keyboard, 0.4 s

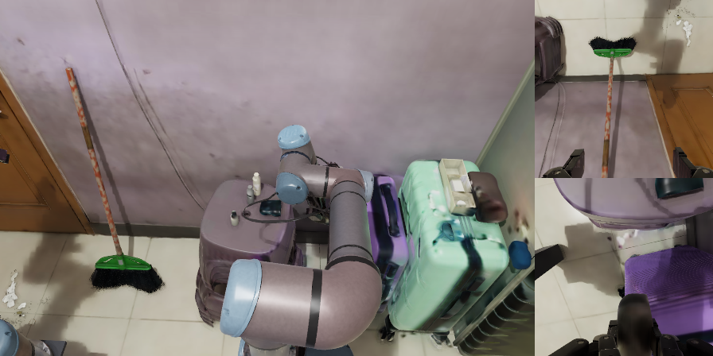R 162 1006 706, 33 94 -9, 27 0 96, 33. L -691 764 705, 4 85 52, -100 0 7, 88. Camera 1717, 0 77 64, 100 0 0

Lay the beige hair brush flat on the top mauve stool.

R> a108 f20 w10 x33
